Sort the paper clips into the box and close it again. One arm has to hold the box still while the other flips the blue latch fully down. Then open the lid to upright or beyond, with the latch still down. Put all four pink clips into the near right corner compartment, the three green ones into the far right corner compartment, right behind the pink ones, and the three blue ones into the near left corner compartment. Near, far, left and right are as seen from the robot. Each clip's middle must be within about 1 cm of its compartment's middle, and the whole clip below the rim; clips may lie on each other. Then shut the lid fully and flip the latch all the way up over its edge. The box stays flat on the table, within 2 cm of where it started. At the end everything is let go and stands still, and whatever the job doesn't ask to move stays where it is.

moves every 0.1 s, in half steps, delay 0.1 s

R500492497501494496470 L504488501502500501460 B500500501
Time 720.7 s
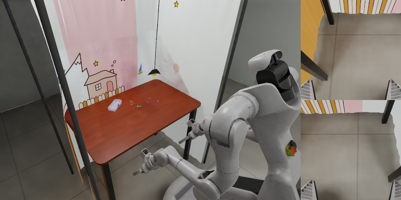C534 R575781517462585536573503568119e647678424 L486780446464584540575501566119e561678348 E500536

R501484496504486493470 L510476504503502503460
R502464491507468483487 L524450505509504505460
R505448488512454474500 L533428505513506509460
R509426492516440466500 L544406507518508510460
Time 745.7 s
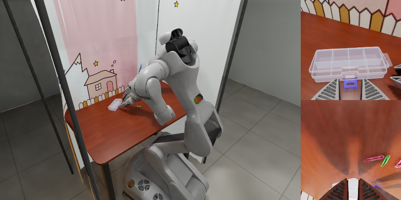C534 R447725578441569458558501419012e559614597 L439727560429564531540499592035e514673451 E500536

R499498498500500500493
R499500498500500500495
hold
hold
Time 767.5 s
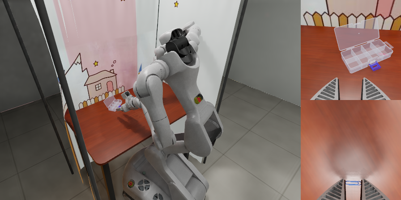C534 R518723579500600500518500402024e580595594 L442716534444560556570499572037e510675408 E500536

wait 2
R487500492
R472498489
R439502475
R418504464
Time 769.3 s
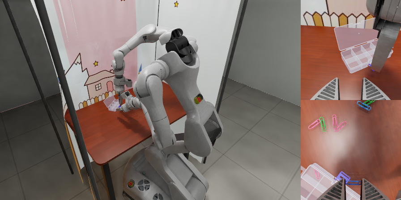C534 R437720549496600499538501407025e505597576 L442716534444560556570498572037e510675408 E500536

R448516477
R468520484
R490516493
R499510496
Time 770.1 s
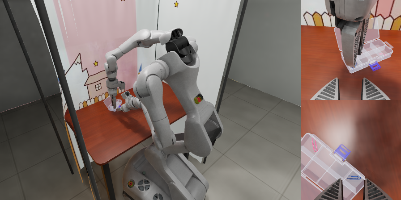C534 R429722546495600500540502408034e498600567 L442716534444560556570498572037e510675408 E500536

R499502496
R502502496
R502502496
hold
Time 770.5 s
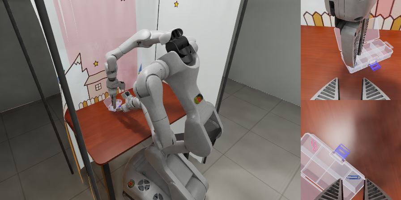C534 R429722546495600500540501408034e498600567 L442716534444560556570498572037e510675408 E500536

hold
hold
R508496504
R516490508
R528484527500514500495
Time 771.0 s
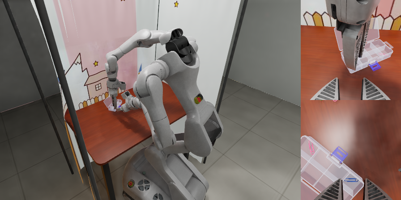C534 R432722546496600499540501408034e500600570 L442716534444561556570498572037e510675408 E500536

R534482542500526500495
R543490560499544498492
R548498571498560497492
R560504590499574496492
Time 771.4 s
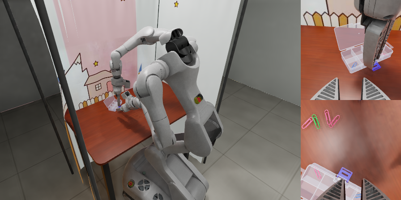C534 R440721556498600499510499401022e508598579 L442716534444561556570498572037e510675408 E500536

R567504600500582497500
R559502596503574498500
R549500583502564499500
R535502561500550500500
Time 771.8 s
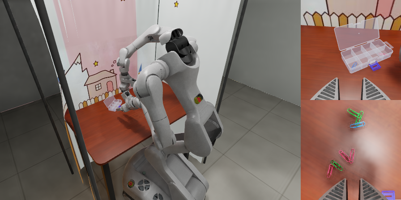C534 R452723573501600499458499409019e520598588 L442716534444560556570498572037e510675408 E500536

R527504550502538499500e530490517
R513512530502520499500e512496506
R499516516501508502500
R498512507
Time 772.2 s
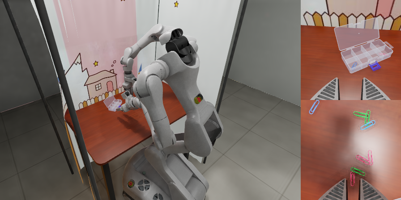C534 R455725580501600499443500418019e526597591 L442716534444561556570498572037e510675408 E500536

R502506503
R501502504
R500502503
R500500503
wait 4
R500508503
R500516503
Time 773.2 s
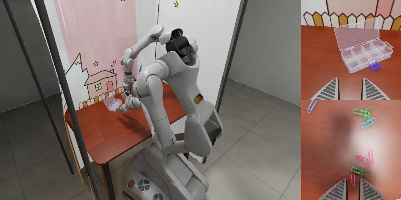C534 R456726580500600499442500418019e526598591 L442716534444561556570498572037e510675408 E500536

R501518502
R500514500
R500510500
R500508500
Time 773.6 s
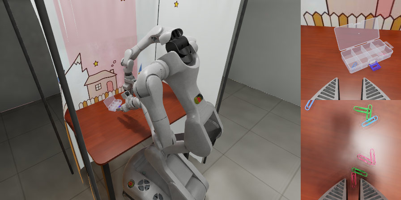C534 R456729581501600499442500418019e525599591 L442716534444561556570498572037e510675408 E500536

R500506500
R500504500
R500504500502500499495
R500504500502500499495
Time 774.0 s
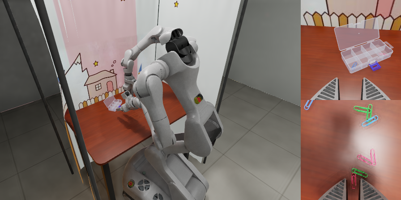C534 R456729581501600500442500418016e525600591 L442716534444561556570498572037e510675408 E500536

R500504500500500500493
R500502500500500500494
R501502502500500500495
R501500502500500500495
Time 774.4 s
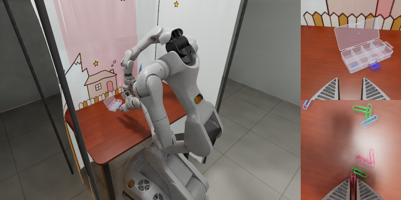C534 R456730580500600499443500418006e525600591 L442716534444560556570498572037e510675408 E500536

R494498505500500500495
R487494510500500500495
R485480506499498498506
R483466500
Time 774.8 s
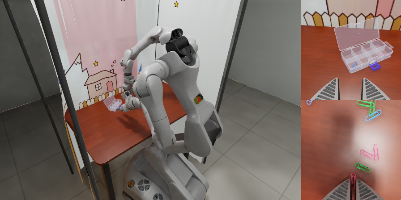C534 R454729583501600500442501418006e524600591 L442716534444560556570498572037e510675408 E500536

R487466500
R487468500
R490478497
R494488495
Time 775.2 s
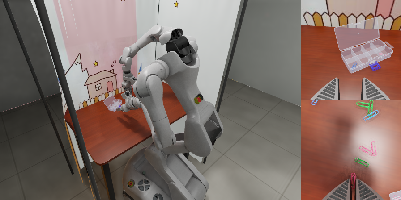C534 R453724583502600500443501418006e523598590 L442716534444560556570498572037e510675408 E500536

R494492495
R494492495
R494492495
R492492496
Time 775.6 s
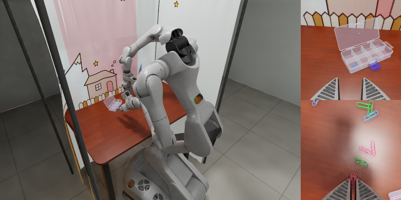C534 R453724583501600500443501418006e523598590 L442716534444561556570498572037e510675408 E500536

R496494498
hold
hold
hold
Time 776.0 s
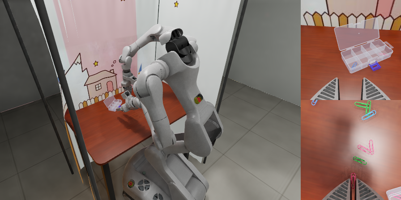C534 R453723583501600500443500418006e523597590 L442716534444560556570498572037e510675408 E500536

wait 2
R495498496500506500500
R487494492501512502500
R469490488501524504500
R457488482499536506500
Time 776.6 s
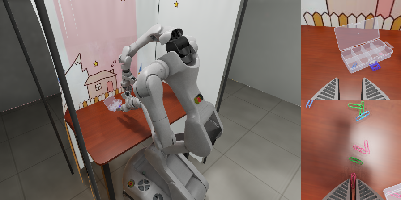C534 R450722581500600499435499424006e523597590 L442716534444561556570498572037e510675408 E500536

R443494477499550506500
R436500471499558506500
R448512471500548503500
R459518476498536501500
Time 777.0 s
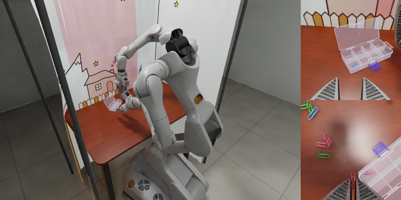C534 R438719576495600498412495452006e520599588 L442716534444561556570498572037e510675408 E500536

R471522484500520500500
R481524492502506499500
R494518495
R500512497
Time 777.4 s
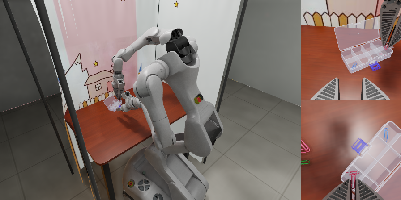C534 R433722574495600499409495460006e516601586 L442716534444561556570498572037e510675408 E500536

R503508498499500498514
R503506498499500498512
R503506498500500500508
R503508498
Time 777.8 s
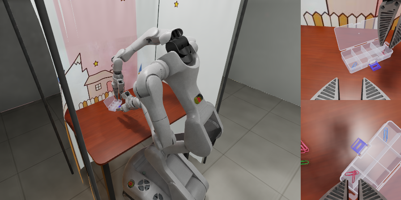C534 R433722574495600498409495459016e516602585 L442716534444561556570498572037e510675408 E500536

R501506502
R501504504
R501504504
R501502504
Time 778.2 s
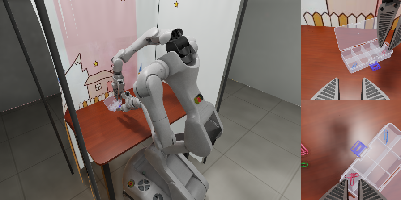C534 R433722574495600498409495460017e516602586 L442716534444561556570498572037e510675408 E500536

hold
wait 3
R511494504
R522488509
R547484512
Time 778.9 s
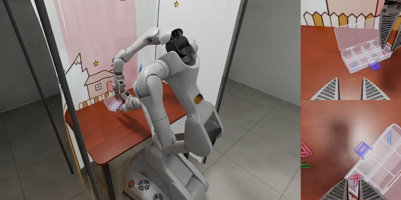C534 R436723574496600498409495459017e519600588 L442716534444561556570498572037e510675408 E500536

R572484513502502499500
R600488510
R614492505499502498500
R620494503
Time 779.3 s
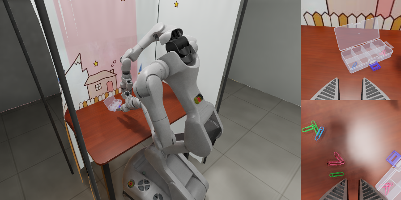C534 R457723575498600498408498460017e532594593 L442716534444561556570498572037e510675408 E500536

R617494503502502499500
R616494501
R610494500500502500500
R586494501
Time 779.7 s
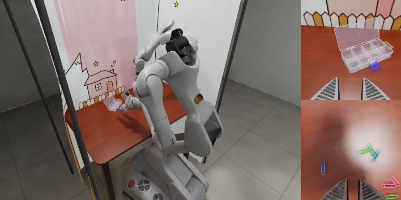C534 R484724576501600499408501460017e549589598 L442716534444561556570498572037e510675408 E500536

R561496502
R531506502500502500500
R506514501
R498512501
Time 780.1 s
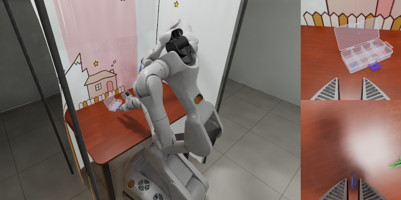C534 R493726576501600499408500462017e559588598 L442716534444561556570498572037e510675408 E500536

R500504500
hold
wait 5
R497508502501502502500
R494516502501506502500
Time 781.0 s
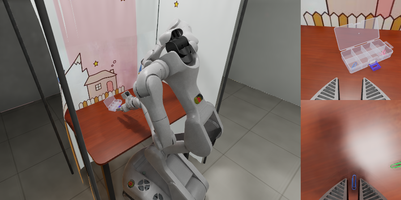C534 R493727576500600499407500462017e558589598 L442716534444561556570498572037e510675408 E500536

R497516500
R500512497
R502508496e506516501
R502506496e508518501
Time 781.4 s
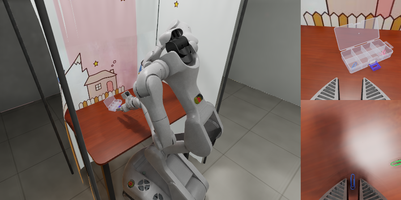C534 R492729577500600500407500464017e558591598 L442716534444561556570498572037e510675408 E500536

R506508498
R503506498
R502502499499500498495
R502502499499500498495
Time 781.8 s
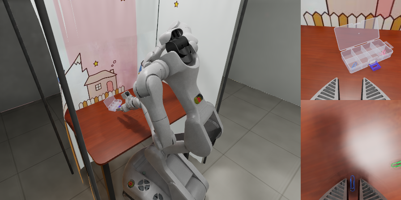C534 R492729577500600500407500464015e558592598 L442716534444561556570498572037e510675408 E500536

R502502499500500500494
R502502496500500500495
R502502496499500498495
R503502498499500498495e508512501
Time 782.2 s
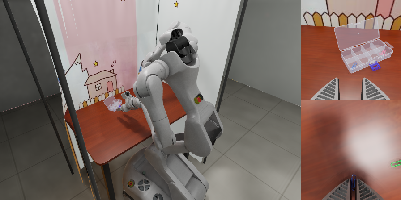C534 R492730577500600500407500464006e559593598 L442716534444561556570498572037e510675408 E500536

R502488499500500500495e517506500
R503476498498500501495
R497464502500500500506
R495462504
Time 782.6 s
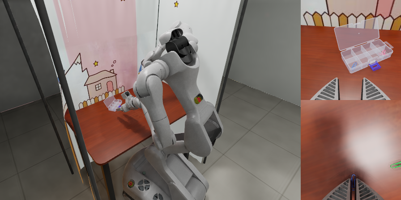C534 R493726576501600499407500464006e561593598 L442716534444561556570498572037e510675408 E500536

R496476501
R496490501
R498496501
hold
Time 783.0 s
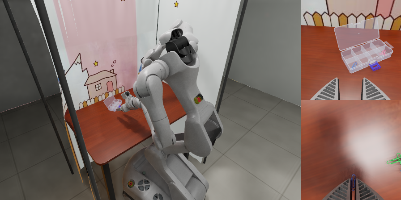C534 R493724576501600499407500464006e562591598 L442716534444561556570498572037e510675408 E500536

hold
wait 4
R486496495
R477494490
R454494479501498502500
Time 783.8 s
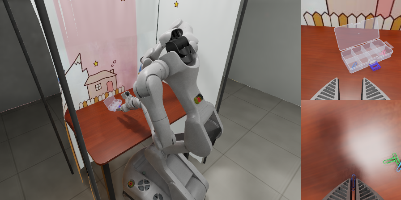C534 R489722575500600499407500464006e558591598 L442716534444561556570498572037e510675408 E500536

R434494469
R414500459500498500500
R401504451500498500500
R396510448500496500500
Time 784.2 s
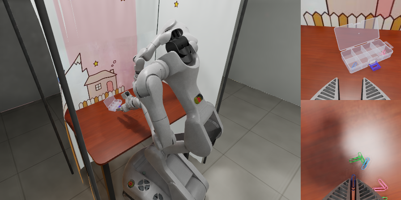C534 R470719568497600499407497463006e543592597 L442716534444561556570498572037e510675408 E500536

R396512448
R395514446500496500506
R394514445
R401512444498496501506
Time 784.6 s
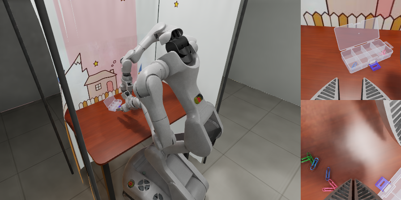C534 R446718558496600499408496462000e526596591 L442716534444561556570498572037e510675408 E500536

R500500500500500500500
R500500500500500500500
R474496499
R483502490
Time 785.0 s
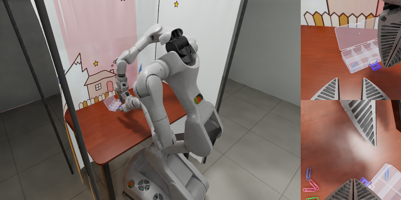C534 R440717556494600499408494461000e520598588 L442716534444561556570498572037e510675408 E500536

R508510494
R506508495
R506508495
R514510499499502498519
R522508503500504497519
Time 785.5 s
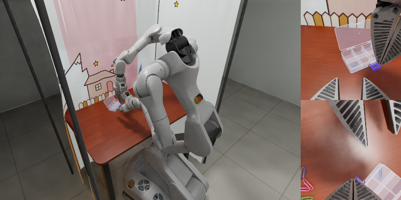C534 R441718555495600499408495461006e520598588 L442716534444561556570498572037e510675408 E500536

R544512515500508497512
R560514523499512496500
R574514532501516494500
R583514535502518496500
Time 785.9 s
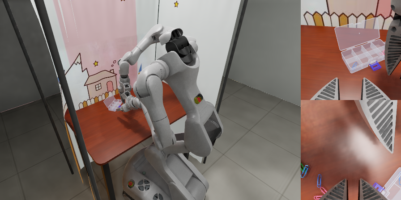C534 R453722559499600499405499468017e525598591 L442716534444561556570498572037e510675408 E500536

R570516530500514497500
R551514525500512497500
R524516519503506500500
R507520512
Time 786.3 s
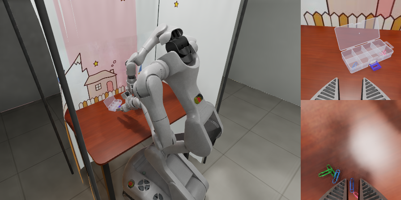C534 R465725563501600499403501475017e532598594 L442716534444561556570498572037e510675408 E500536

R500514507
R502508503
R499504506
R498502504
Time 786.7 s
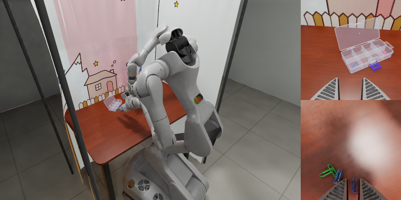C534 R465727563501600499403500475017e533599595 L442716534444561556570498572037e510675408 E500536

R498502504
R498502504
R500502503
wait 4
R500506503
R496512505
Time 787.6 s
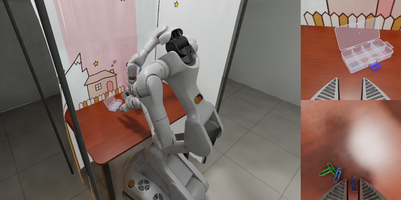C534 R465727564500600500403500476017e533599595 L442716534444561556570498572037e510675408 E500536

R498512504
R499510498
R500508497
R500506497
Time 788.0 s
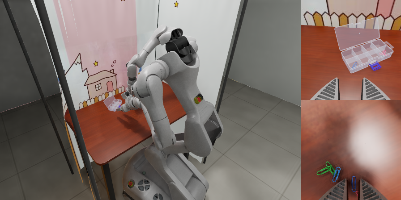C534 R465729565500600500403500476017e532600594 L442716534444561556570498572037e510675408 E500536

R500504497
hold
R499504498497500500495
R499504498497500500495
R502504499499500498494
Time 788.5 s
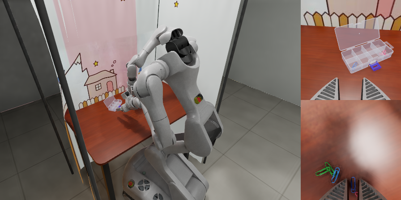C534 R464729564500600499403500475012e532600594 L442716534444560556570498572037e510675408 E500536

R504502499499502498495
R504500499499502498495
R504500499500500500495
R506496491500500500495
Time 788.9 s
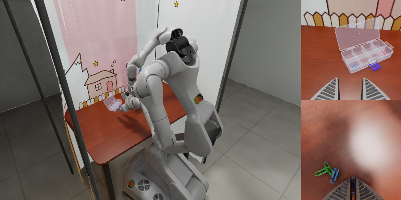C534 R464730564500600499403500476006e532600594 L442716534444560556570499572037e510675408 E500536

R505492484500500500495
R507478480499500498506
R501464484
R491462492
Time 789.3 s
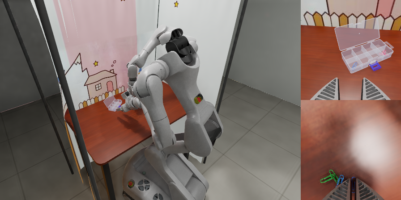C534 R467727561502600499403501476006e533599594 L442716534444560556570498572037e510675408 E500536

R489468498
R491480502
R491488502
R493492500
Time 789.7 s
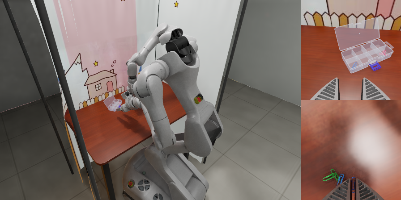C534 R467724560501600499403501476006e533597595 L442716534444560556570498572037e510675408 E500536

R493492500
R493492500
R496496501
hold
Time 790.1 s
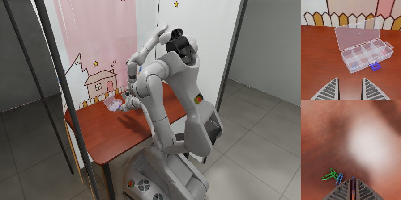C534 R466723560501600499403501476006e533597594 L442716534444560556570498572037e510675408 E500536

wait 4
R488498497
R478494494500498500500
R456492485501492502500
R441494474500488503500
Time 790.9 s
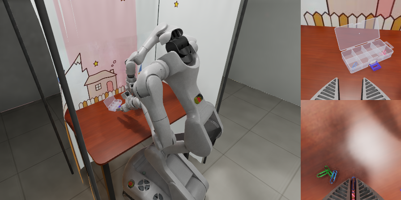C534 R460721560499600500403499474006e529597593 L442716534444560556570498572037e510675408 E500536

R417500465498486501500
R403504460498484501500
R405508459500482503500
R413512460500484503500
